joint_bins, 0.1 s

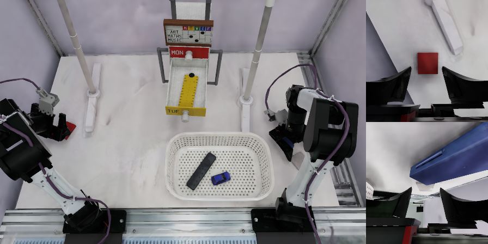R joints -10 108 66 -59 9 -38, 236 -399 28, -23 -12 -97, 47 -88 0, 80. L joints 41 107 64 -24 39 56, 346 498 41, 64 -27 -72, -39 -92 0, 87. Camera -175 0 944, 51 2 -86, 0 -100 -2

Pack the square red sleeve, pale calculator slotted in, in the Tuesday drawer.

128 128 128 128 128 128 230 128 128 128 128 128 128 249
